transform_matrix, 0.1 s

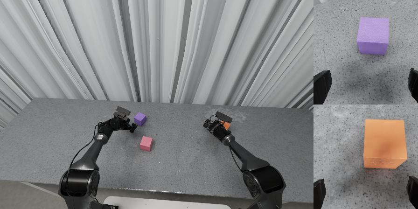R 446 -297 67, 51 -38 -77, -60 -80 -1, 100. L 435 265 111, 63 -26 -73, -41 -91 -3, 100. Camera -52 62 780, 70 4 -71, 5 -100 0
right matrix: 0.614 -0.598 0.515 0.446 -0.465 -0.801 -0.376 -0.297 0.638 -0.009 -0.770 0.067; gripper: 0.100
left matrix: 0.657 -0.413 0.631 0.435 -0.322 -0.910 -0.262 0.265 0.682 -0.031 -0.730 0.111; gripper: 0.100

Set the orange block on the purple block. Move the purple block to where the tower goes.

right matrix: 0.571 -0.635 0.521 0.441 -0.457 -0.773 -0.440 -0.313 0.682 0.013 -0.731 0.093
left matrix: 0.628 -0.467 0.622 0.449 -0.336 -0.884 -0.324 0.253 0.702 -0.005 -0.713 0.126
